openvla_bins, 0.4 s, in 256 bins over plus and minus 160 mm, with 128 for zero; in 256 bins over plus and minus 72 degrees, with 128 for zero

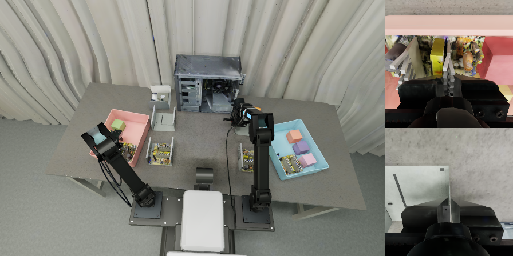R 275 -15 1286, 3 33 94, -99 -13 8, 2. L -423 122 1182, 8 22 97, -98 -17 12, 3. Camera 1146, 0 -51 -86

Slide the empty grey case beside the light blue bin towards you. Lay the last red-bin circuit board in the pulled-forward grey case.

128 128 128 128 128 128 0 128 106 92 128 128 128 0
